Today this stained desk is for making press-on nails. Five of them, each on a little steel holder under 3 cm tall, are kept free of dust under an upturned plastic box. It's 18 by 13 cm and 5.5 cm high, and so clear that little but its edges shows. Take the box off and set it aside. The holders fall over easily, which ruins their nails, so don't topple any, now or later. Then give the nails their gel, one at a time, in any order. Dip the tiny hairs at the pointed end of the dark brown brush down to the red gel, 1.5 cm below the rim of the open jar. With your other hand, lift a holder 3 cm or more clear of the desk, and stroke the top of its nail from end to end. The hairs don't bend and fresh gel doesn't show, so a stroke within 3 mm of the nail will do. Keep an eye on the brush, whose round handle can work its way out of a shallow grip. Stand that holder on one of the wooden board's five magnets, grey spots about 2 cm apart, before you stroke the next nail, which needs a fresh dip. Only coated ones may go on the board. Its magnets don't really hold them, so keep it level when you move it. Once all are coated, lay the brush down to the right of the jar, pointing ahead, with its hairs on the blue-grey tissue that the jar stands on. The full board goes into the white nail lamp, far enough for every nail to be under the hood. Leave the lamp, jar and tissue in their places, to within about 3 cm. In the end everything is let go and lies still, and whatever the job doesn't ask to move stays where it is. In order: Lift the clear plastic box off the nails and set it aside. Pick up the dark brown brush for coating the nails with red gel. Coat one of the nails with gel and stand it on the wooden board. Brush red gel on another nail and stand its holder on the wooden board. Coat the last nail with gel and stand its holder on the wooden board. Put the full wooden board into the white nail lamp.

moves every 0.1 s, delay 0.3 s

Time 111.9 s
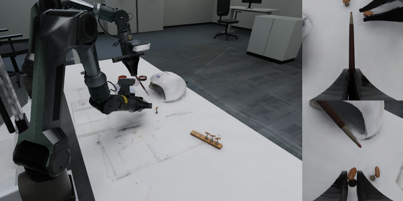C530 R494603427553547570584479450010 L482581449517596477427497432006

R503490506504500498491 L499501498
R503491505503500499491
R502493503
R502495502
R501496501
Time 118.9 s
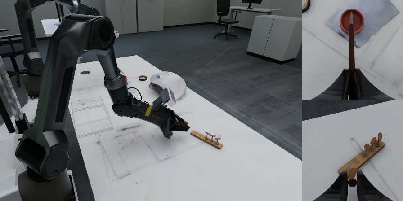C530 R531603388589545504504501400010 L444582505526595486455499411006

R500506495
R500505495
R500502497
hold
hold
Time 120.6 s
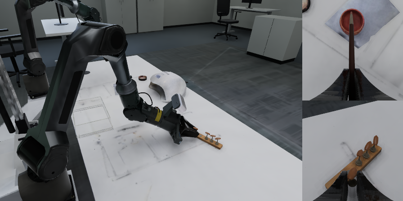C530 R539607386589545500500500400010 L444582505526595486455499411006

R507504505
R507504505
R507503504
R505503504
R504502504
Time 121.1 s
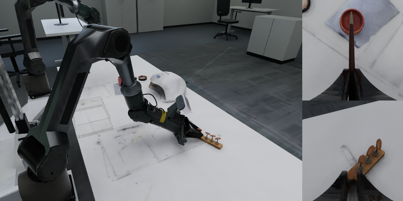C530 R543609386589545500500500400010 L444582505526595486455499411006

R501502504
R500501504
R500501504
R500501504
R500501504
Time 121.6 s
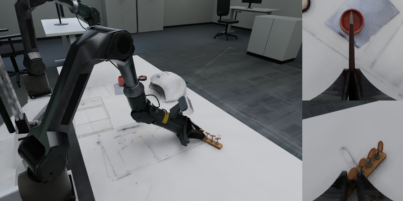C530 R545610386589545500500500400010 L444582505526595486455499411006

R500500504
R500500502
hold
hold
hold
hold
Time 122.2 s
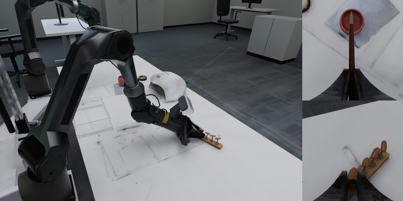C530 R545610387589546501501500400010 L444582505526595486455499411006

R500501500
R500502500
R500502500500500500508
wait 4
R500499500500500499514
hold
R499499500
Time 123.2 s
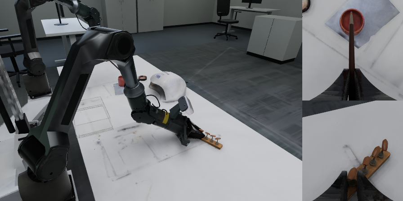C530 R545610387589546501502500400010 L444582505526595486455499411006

R497498499500500500495
R494497499500500500495
R492496499
R485489498
R479483498
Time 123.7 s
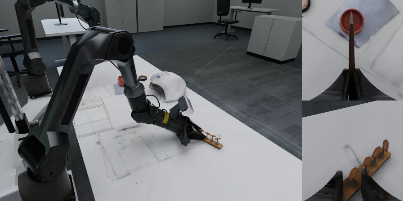C530 R545610387589546502502500400021 L444582505526595486455499411006

R479480499
R482480498
R486486500499498499500
R488491503499495499500
R483495509499488499504
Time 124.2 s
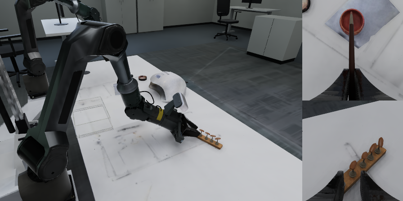C530 R540607387588547502502500400019 L444582505526595486455499411006

R479495516500482499500
R475494522500478499500
R473493525501476499500
R471494526501476499500
R471494525501475499500
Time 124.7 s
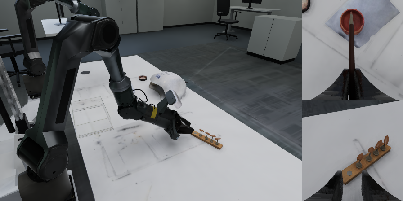C530 R533604389588547513515499401022 L444582505526595486455499411006

R471494525501475499500
R471493524501475499500
R472493523501476499500
R473494522501477499500
R473495522501477499500 L500502500
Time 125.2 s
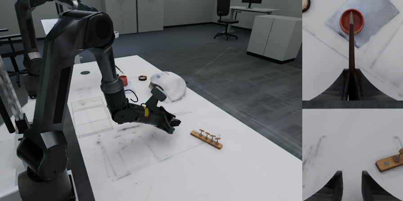C530 R522604400577547542548499412022 L444582505526595486455499411006

R472495521501476499500 L500505500
R474495519501477499500 L500511500
R476495517501480499500 L500515500
R481496513501485499500 L499516499
R485497511501489499500 L499515499
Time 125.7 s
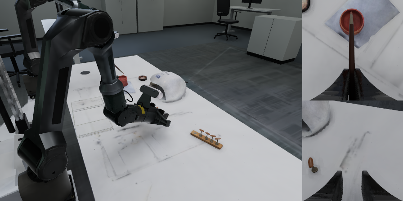C530 R511603409559547566575500434022 L444582505526595486455499411006

R489497509501492499500 L499513499
R492498508501494499500 L499512499
R495498507501497499500 L499510498
R496499507501498500500 L499508498
R496500507502498500500 L499508498
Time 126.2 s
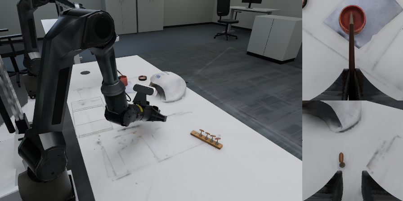C530 R505603414545547576586500449022 L444587505526595485455499411006

R495501508 L499508498
R494501508501498499500 L499508498
R495500508 L499507497
R497498505 L499505497
R499498503 L499505497
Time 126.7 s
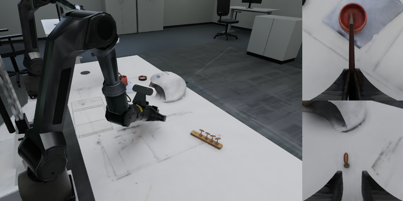C530 R503604416543547577588500452022 L444589505526595486455499411006

R500497502 L499504497
R500497502 L499504497
R500497502 L499503498
R500498502 L499502499
R501498501
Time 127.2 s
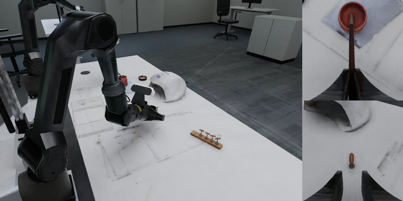C530 R502605417542547578588500453022 L444590505526595486456499410006

hold
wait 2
R502503503 L499499500
R503506506 L499497500
R505512510 L500493499
R506515513 L500489500
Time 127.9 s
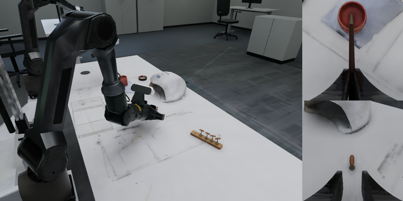C530 R502604418542546578588500453022 L444590505527595486456499410006

R504512509 L500489500
R504510509500499501500 L500485501
R504510509 L501482502
R504508508 L502481502
R503508507 L503481502
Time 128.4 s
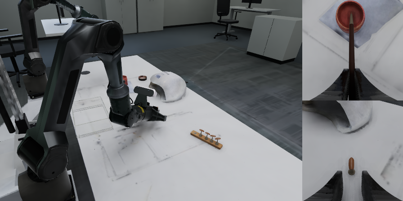C530 R504609422542546578588500453022 L443590504525595485455497411006

R502507507 L503482502
R502507506 L503481502
R501508506 L502482502
R501508506 L502484502
R500508505 L502486502
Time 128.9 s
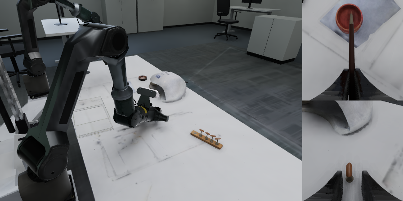C530 R507611425542545579588500453022 L443587504525596484455497411006

R499508503 L503488502
R498507500 L502489502
R498506499 L502490502
R498505499 L503490503
R498505499 L502490502
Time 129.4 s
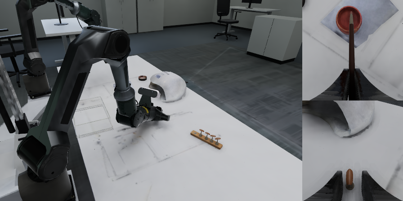C530 R508612428542544579588499453022 L443585504525596484455497411006

R498505499 L502492502
R498504499 L501495501
R499503499 L501498501
R500502499
hold
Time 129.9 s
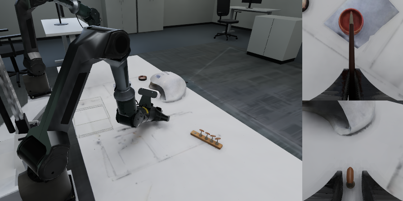C530 R507613428542545579588500453022 L444582504526595485455499411006

hold
hold
hold
R500502500
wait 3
R499502499
hold
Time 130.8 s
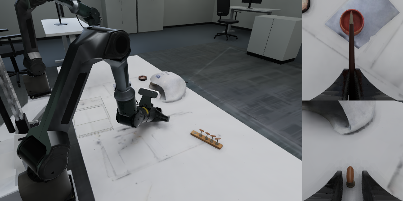C530 R507613428542546579588500453022 L444582504526595486455499411006

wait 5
R499500499500500500492 L500499499
R499500499500500500492 L500499498
R499500499500500500491 L503498495
R500500499499500500494 L505497492499501501494
R499500499499500500495 L513496481499503501494
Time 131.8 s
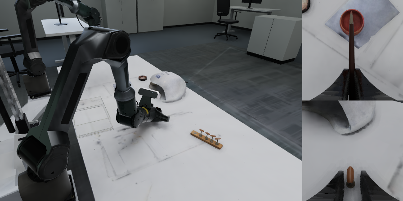C530 R508613428542545579588500453017 L444582504526595486455499411006

L521495472500506500494
L522496470500506500494
R500499499 L523496469500506499494
R500497499 L525496468500506499494
R500495499 L527496467501507499494
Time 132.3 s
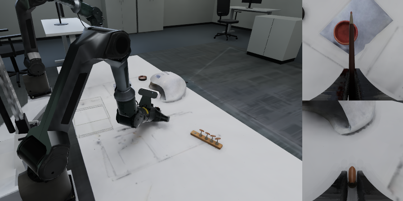C530 R508613428542545579588500453010 L448581498525596484452498413006

R500496500 L520497477501505500494
R500489501 L519499477500505500494
R500482502 L521501474500505500494
R501476502 L525500469500506500494
R502477505503500498500 L519501476500505500494
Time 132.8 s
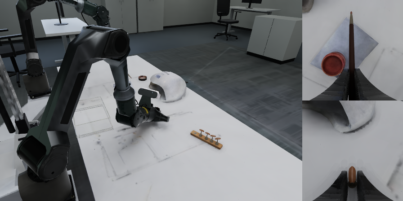C530 R507613427541547578588500453010 L458579485524595482443499418006

R498476506503501496500 L519500476500505501494
R493475506502501494500 L522500474500505501494
R490473506501502493500 L525500469500506501494
R495477505501502494500 L517501475499505501494
R492481505500503492500 L517501475499505501494
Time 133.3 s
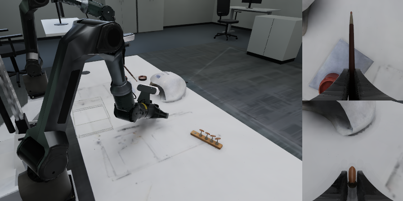C530 R505609426541549577588499453010 L467578475523595481437499422006

R486484505499504490500 L520501472499505501494
R482485506498505488500 L523500470500506500494
R489485505500504490500 L516501476500505501494
R495483505502504491500 L510503479500503501494
R497482506503503493500 L507505480
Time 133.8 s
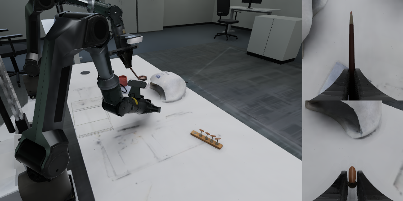C530 R498606427546550573587489452010 L476577464521595479431499428006

R498482506503503493500 L506505481
R499483506504502494500 L505505484500501501494
R502485505504502495500 L502504487
R504484505505501495500 L500504490
R505485506505501496500 L498503492
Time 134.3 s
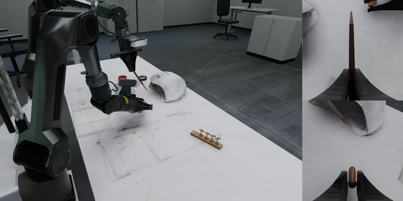C530 R494605427552550569585481450010 L480578455519596478428498431006

R505485506505501496500 L498504493
R505485506505501497500 L498504495
R504487505504501497500 L497502494
R503490504503501498500 L496501493
R502494504 L496500494
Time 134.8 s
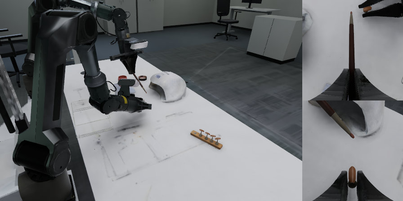C530 R494604427553548569584479450010 L480579451517596477427497431006

R501496503 L498500497
R500499502
hold
hold
hold
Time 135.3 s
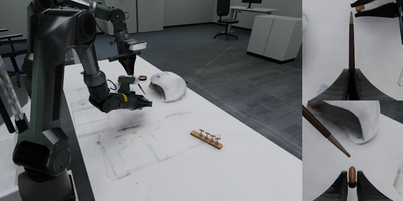C530 R495601428555545570583479448010 L479579449517596478427497431006

hold
hold
hold
hold
hold
